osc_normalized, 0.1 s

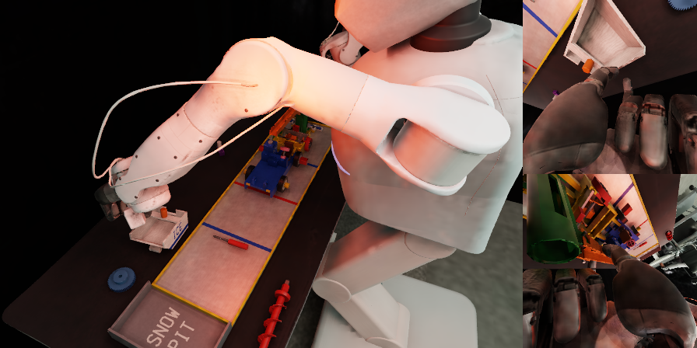R 344 -267 155, 5 35 -93, -99 13 -1, 20, tips -50 -78 195, -48 -108 196, -28 -77 96, -8 -81 90, 9 -89 81. L 590 265 93, 0 1 -100, 100 9 0, 17, tips -50 80 193, -49 105 193, -29 79 95, -10 81 92, 9 87 82. Camera 94 682 765, 27 -68 -68, -93 -36 0

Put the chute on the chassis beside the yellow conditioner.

[0.002, -0.003, -0.009, -0.016, 0.007, -0.001, 1.00, 0.000, 0.000, 0.000, 0.000, 0.000, 0.000, 0.000, 0.000, 0.000, 0.000, 0.000, 0.000, 0.000, 0.000, 0.000, 0.000, 0.000, 0.000, 0.000, 0.000, 0.000, 0.63, 0.000, 0.000, 0.000, 0.000, 0.000, 0.000, 0.000, 0.000, 0.000, 0.000, 0.000, 0.000, 0.000, 0.000, 0.000]
